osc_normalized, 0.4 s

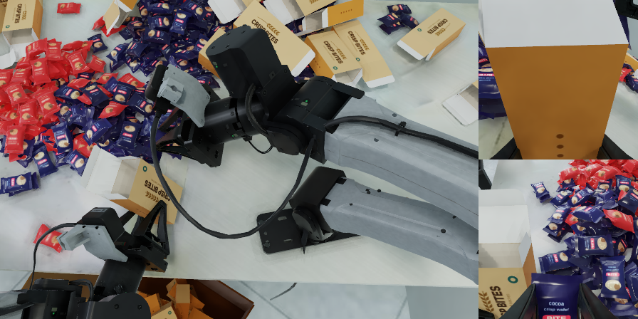R 140 -178 165, 22 82 -52, 95 -31 -9, 29. L 64 -129 79, 90 -41 -16, -31 -84 44, 39. Camera -127 -236 610, 42 -9 -90, -20 -98 0

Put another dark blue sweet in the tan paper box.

[0.004, 0.005, -0.009, -0.010, 0.012, 0.001, 0.50, 0.000, 0.000, 0.000, 0.000, 0.000, 0.000, 0.24]
